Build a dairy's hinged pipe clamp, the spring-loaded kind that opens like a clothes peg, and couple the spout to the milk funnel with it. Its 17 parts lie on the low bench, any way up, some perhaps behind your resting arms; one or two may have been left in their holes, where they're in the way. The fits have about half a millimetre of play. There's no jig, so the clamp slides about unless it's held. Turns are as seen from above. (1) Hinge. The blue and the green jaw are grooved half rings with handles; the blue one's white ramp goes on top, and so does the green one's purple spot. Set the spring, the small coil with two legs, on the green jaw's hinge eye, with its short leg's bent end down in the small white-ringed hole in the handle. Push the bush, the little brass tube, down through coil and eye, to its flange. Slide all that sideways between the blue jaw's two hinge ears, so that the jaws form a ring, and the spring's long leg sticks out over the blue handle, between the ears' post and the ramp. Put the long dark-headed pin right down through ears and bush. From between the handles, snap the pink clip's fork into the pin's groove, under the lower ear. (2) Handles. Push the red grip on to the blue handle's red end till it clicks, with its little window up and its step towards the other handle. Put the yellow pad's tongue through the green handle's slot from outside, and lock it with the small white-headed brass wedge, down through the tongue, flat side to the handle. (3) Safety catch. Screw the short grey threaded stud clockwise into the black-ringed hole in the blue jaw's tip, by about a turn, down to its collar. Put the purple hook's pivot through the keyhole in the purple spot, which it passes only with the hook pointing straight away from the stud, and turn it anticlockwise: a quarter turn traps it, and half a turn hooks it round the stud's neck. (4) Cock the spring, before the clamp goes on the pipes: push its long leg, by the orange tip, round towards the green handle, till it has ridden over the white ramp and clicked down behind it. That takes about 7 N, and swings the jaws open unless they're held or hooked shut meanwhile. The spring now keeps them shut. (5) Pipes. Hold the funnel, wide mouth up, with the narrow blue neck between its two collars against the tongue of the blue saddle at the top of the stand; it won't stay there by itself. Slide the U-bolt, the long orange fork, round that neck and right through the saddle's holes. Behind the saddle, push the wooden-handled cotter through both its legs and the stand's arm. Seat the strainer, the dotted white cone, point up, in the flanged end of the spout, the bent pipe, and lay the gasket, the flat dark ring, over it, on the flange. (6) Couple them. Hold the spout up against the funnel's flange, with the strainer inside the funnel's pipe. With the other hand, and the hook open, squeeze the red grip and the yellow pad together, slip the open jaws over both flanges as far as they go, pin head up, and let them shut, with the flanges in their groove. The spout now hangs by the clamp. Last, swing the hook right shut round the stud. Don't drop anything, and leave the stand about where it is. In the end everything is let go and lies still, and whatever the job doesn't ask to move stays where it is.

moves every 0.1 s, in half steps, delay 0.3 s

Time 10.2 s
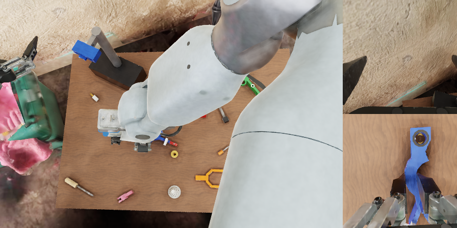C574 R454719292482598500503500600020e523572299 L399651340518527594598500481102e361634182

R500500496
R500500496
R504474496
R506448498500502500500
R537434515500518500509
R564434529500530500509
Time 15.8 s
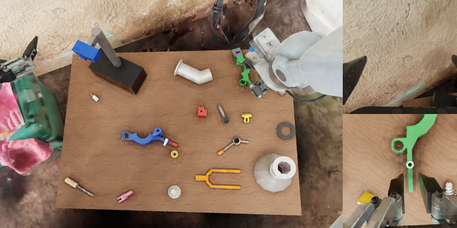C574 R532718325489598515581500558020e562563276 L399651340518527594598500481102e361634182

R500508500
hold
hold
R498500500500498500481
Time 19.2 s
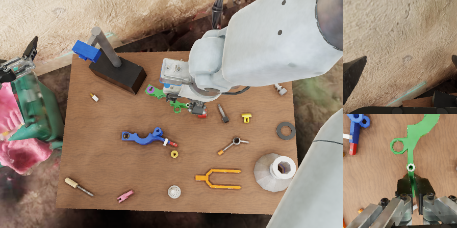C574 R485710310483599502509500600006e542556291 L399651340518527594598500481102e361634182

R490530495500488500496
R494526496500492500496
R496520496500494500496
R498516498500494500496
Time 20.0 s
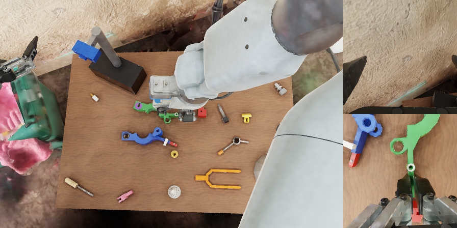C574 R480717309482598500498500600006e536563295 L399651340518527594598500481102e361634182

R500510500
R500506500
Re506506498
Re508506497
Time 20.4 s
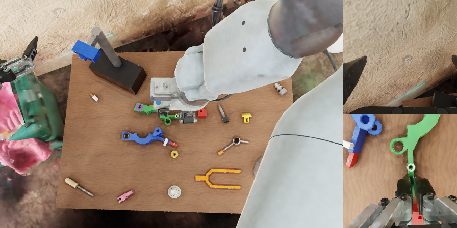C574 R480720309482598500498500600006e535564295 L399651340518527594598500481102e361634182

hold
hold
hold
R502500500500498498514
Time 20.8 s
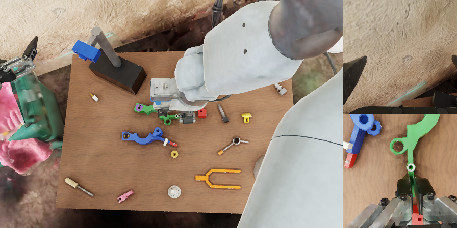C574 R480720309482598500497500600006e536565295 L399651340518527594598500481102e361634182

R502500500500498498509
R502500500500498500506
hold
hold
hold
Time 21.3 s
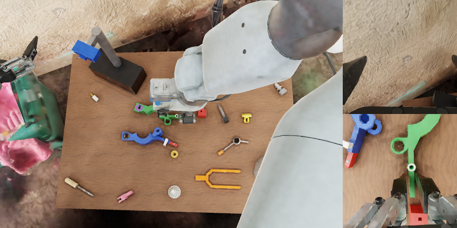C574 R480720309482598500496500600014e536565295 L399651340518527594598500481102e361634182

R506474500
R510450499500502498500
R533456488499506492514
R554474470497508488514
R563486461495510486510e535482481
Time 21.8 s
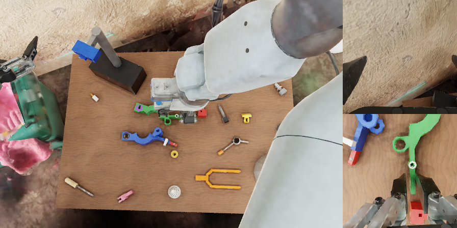C574 R482716309483599500497500600014e537562294 L399651340518527594598500481102e361634182

R564486463497510486517e531484482
R560488466499510486515
R562488463497510486510
R560488466497510486500
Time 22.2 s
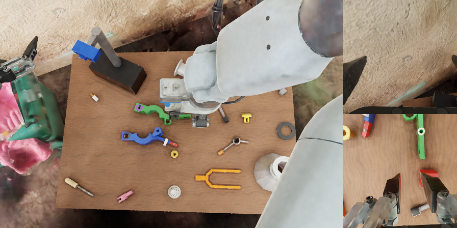C574 R494712303492600499504501600032e543557291 L399651340518527594598500481102e361634182

R554488472499508488500
R540490475497506492500e492476503
R534494477497506492500e481474509
R529494486499504492500
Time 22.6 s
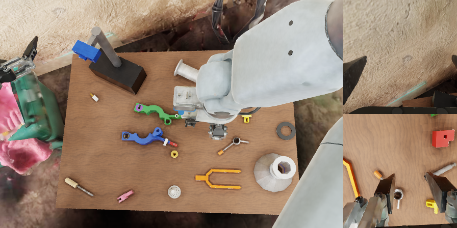C574 R507710297502600498511502599042e546553289 L399651340518527594598500481102e361634182

R517496489
R512500493
R514504493500502498500e473490514
R514506493500502496500e465490519
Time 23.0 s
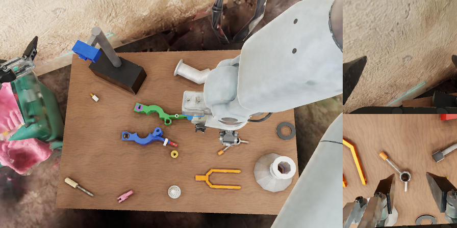C574 R512709293506600497514503599042e544550289 L399651340518527594598500481102e361634182

R516506495
R514506495500502496500
R512506495
R510506493e477496512
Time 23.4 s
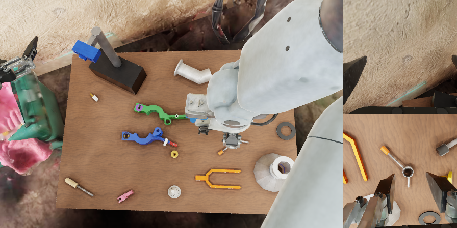C574 R515710292508600496516502599042e541550291 L399651340518527594598500481102e361634182

R506504496e477494512
R506500502
hold
hold
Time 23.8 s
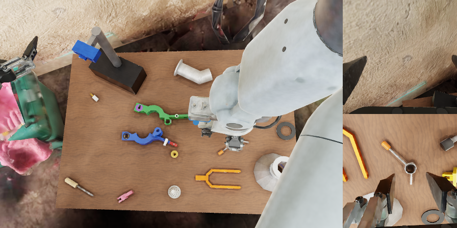C574 R516712291509600496516503599042e540550292 L399651340518527594598500481102e361634182

hold
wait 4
R500514500502502498489
R500524500502504498489
R500528496500504500493
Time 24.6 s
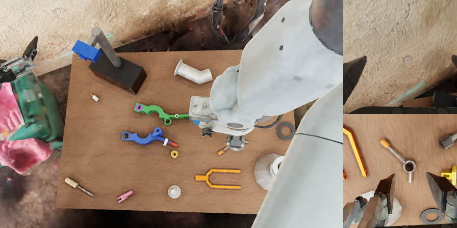C574 R517711291509600496516502599042e539550292 L399651340518527594598500481102e361634182

R500520498
R498516500e485512509
R498516500e483510509
R502516498
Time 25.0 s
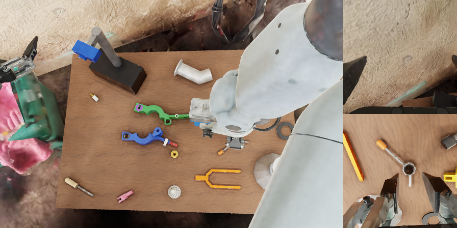C574 R517716291510599497518501598032e538553293 L399651340518527594598500481102e361634182

R504516496
R500514496
R500512498
R498508498
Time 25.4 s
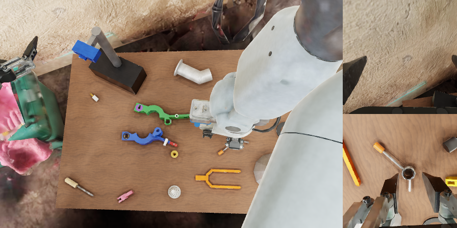C574 R517719292510599497519501598032e536556294 L399651340518527594598500481102e361634182

R498504500
hold
R498502500500500500476
R496502498500500500476
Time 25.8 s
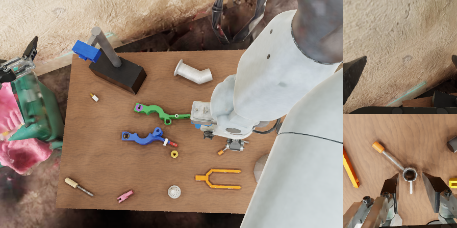C574 R518720291510599497519501598032e536557295 L399651340518527594598500481102e361634182

R496502498500500500484
R498502498500500500490
R498500498500500500490
R498500498500500500490
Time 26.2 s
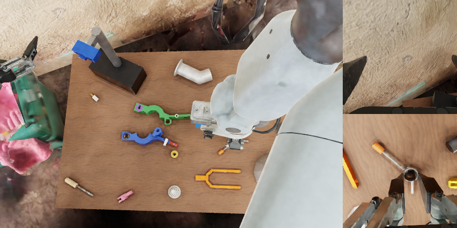C574 R517720292510599497519501598019e536557295 L399651340518527594598500481102e361634182

R498502498
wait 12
R478482504500492504490
R461462509498484506490
R441464516497476508490
R431478523497472510490
R441488520499476508490
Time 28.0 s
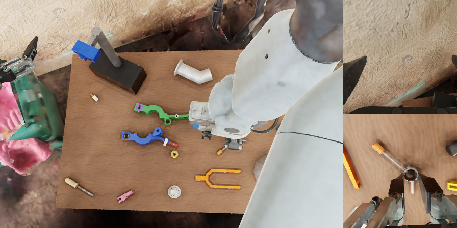C574 R512716292508600497511503599019e533555296 L399651340518527594598500481102e361634182

R444488524501476508490
R436488525499472508490e490500503
R442490524499476508490e500504500
R440490524499480510490
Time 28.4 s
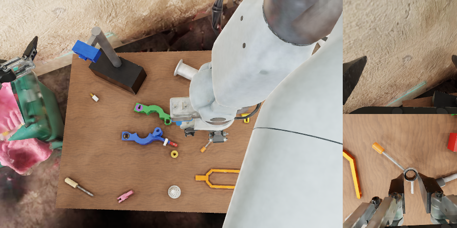C574 R501714295503600496495504600019e528551297 L399651340518527594598500481102e361634182

R435490521499474510490
R441490522501476508490
R451490522500480506490e508510499
R455490519500480506490e520514497
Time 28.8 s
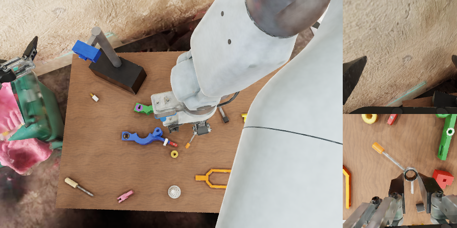C574 R487712299497600494474505596019e525552298 L399651340518527594598500481102e361634182

R455492515501486508490
R465494511500488506490
R475496510500490504490
R484496507500494502490e518514497
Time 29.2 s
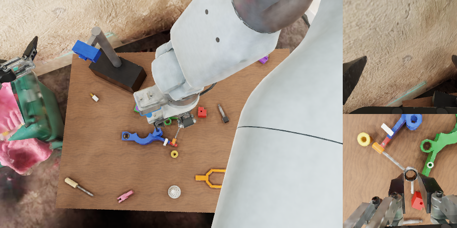C574 R479710303494600494463503593019e524553299 L399651340518527594598500481102e361634182

R488500505500494502490e526520494
R486506503
R484506505500496502490
R486506505500494502490
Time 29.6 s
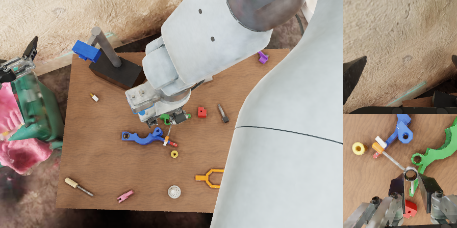C574 R475710304492599493457503590019e524554299 L399651340518527594598500481102e361634182

R486506505500494502490e510518497
R488506505500494502490e516522497
R492502503
hold
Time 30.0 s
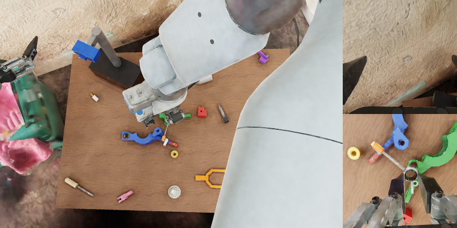C574 R472711305491599493454502589019e525557299 L399651340518527594598500481102e361634182

hold
hold
R500502500
R498504500500500498490
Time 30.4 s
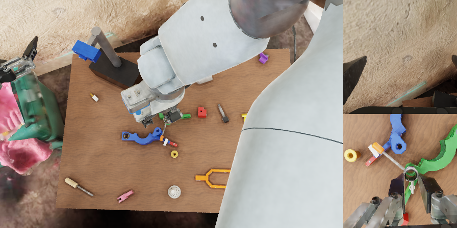C574 R471712305491599493453502588019e526559298 L399651340518527594598500481102e361634182

R498506500
R498506502498502496490e506518498
R500506500e514520495
R496506502
R498504500
R500504502
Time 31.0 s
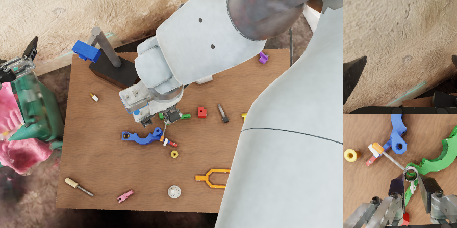C574 R471713305493599492454504589019e526561298 L399651340518527594598500481102e361634182

R500504502
R500504500e514512495
R500504500e516514495
R500506500
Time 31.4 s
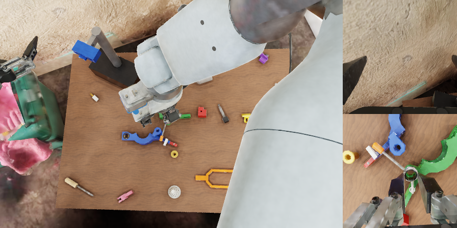C574 R471713305493599492454504589019e527563298 L399651340518527594598500481102e361634182

R500506500
R500506500
hold
hold
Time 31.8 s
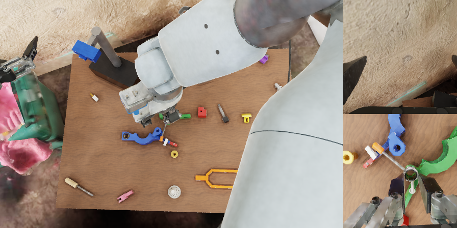C574 R471714305493599492454504589019e529564298 L399651340518527594598500481102e361634182

hold
hold
R500500502500500500514
R500500502500500500509
R500500500500500500506
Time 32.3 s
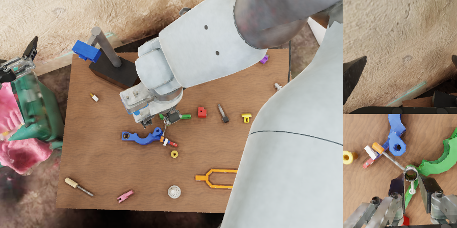C574 R471715305493599492454504589020e528565298 L399651340518527594598500481102e361634182

hold
hold
hold
R500478500
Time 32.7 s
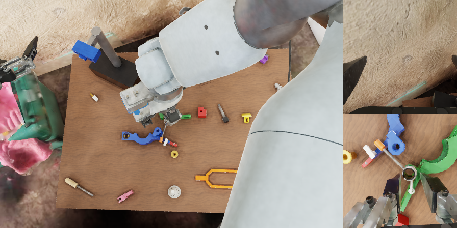C574 R471715305493599492454504589027e529564297 L399651340518527594598500481102e361634182

R502458500
R507456479497490508508
R513468453491482517508
R523482434487480519513e556488474
R524488438489482517509e552498474
